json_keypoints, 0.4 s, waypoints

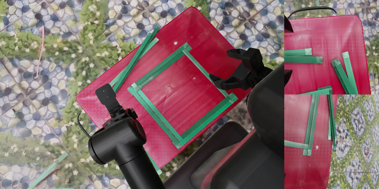R 263 -216 114, 80 14 -59, 15 -99 -3, 94. L 353 140 63, 28 -6 -96, -21 -98 0, 61. Camera 158 220 1230, 17 -16 -97, -68 -73 0
{"right": {"points": [167.5, -233.2, 183.9, 254.8, -159.9, 115.4, 271.8, -273.0, 111.7]}, "left": {"points": [319.6, 146.8, 178.3, 344.8, 100.3, 63.3, 361.6, 179.4, 63.4]}}

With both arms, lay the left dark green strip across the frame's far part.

{"left": {"points": [378.4, 119.3, 168.4, 379.2, 87.3, 48.7, 393.7, 147.0, 48.6]}}
